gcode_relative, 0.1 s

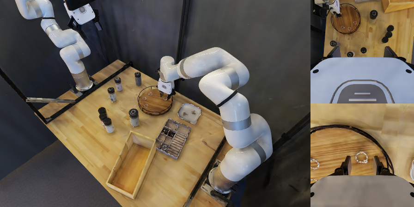R 257 -15 53, 0 0 -100, 10 -99 0, 44. L 39 278 488, 6 -41 -91, -100 -7 -3, 89. Camera -386 -436 895, 50 40 -77, 62 -79 0

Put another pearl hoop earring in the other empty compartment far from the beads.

T1 G91 G1 X0.0 Y-0.6 Z-2.0 A0.0 B0.0 C0.0 S45.3
